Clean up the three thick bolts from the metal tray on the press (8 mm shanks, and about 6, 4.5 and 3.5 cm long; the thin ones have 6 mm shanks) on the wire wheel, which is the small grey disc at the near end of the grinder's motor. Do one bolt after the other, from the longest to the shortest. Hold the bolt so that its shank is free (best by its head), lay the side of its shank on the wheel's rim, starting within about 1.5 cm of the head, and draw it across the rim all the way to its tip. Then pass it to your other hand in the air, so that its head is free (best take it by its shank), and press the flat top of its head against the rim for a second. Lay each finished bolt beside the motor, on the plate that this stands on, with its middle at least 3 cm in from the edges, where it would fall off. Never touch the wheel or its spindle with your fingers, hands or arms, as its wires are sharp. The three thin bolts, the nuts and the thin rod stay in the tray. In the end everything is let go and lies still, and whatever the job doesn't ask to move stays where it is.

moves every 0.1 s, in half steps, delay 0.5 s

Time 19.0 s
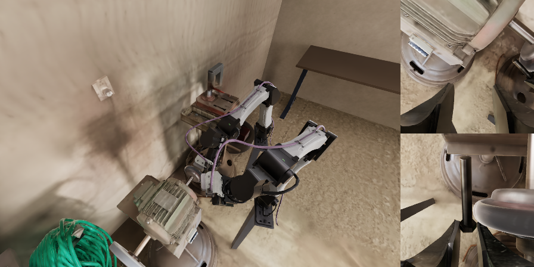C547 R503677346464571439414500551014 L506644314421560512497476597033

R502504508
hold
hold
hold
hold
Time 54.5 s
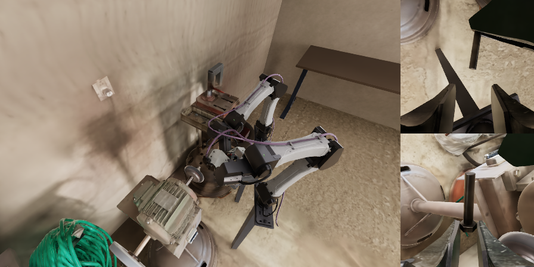C547 R520675349505551414434437459014 L525662342465579550552473581031

R518500497499494498490 L510514507
R516500498 L509510508
R511500501 L504504505
R508500500 L503502503
R506500500
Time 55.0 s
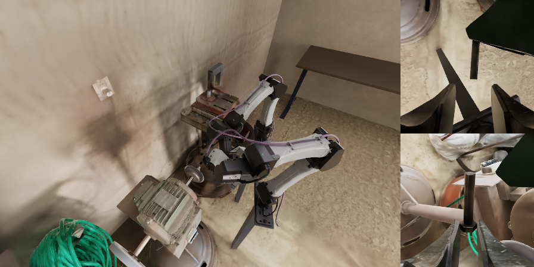C547 R521674349508550414439434456014 L525663342464579549551473581031

R504498501
R504498501
hold
hold
hold
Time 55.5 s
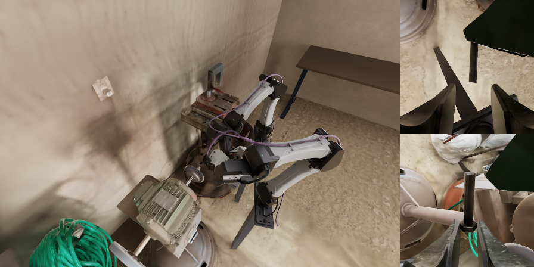C547 R522674349509550414439435456014 L526664343465580549552472581031

hold
L499506504502502499500
L498512507
L495526512505502503500
L490534517506504505500
L489532520506504507496
L485524519507504509500
L484512515507502509495
L485506513507500509500
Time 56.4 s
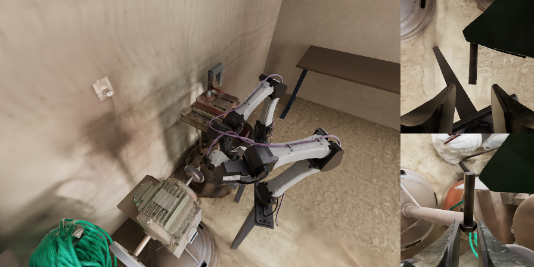C547 R522674348510550414439435455014 L526666343466580550552472581031

L489500512506502507500
L493496510506502507500
L495494510506502505500
L496494509506502505500
L496494509
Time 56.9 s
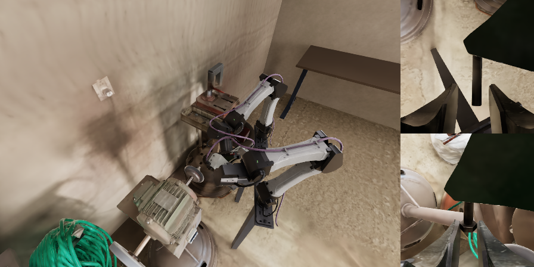C547 R522674349509550414439435456014 L526673345466579551553471580026

L496494509
L498496507
L499496504
hold
hold
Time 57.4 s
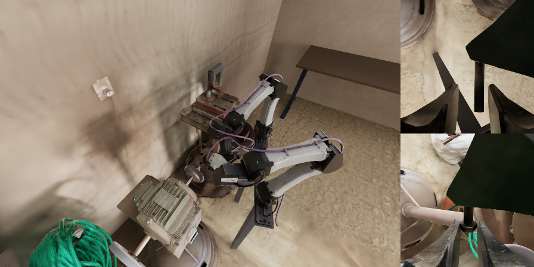C547 R522674349510550414439435456014 L525673346464578552553472580025

hold
hold
L499500498498500501475
L499500498498500499475
L499500498498500499489
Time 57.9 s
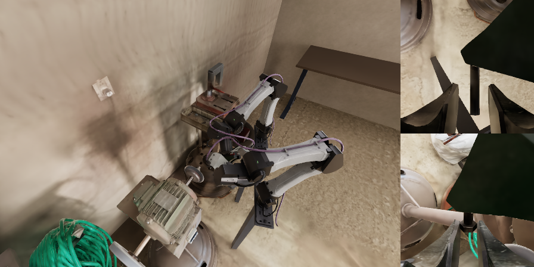C547 R522674349510550414439435456014 L525673347464576554554471579025

L499502496498500501494
L499500496498500501494
L498500499498500501494
R500502500499500498514 L499500498
R500502500499500498513 L499500496
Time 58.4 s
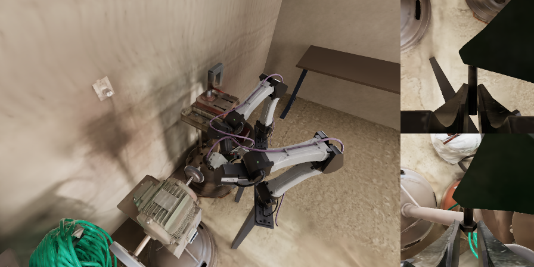C547 R522674349509550414439435456014 L525673347464576554554470578008

R500502500499500498511 L497500497
L498500499
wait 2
R493500510
R485500521
R468502547501504498500 L504498493
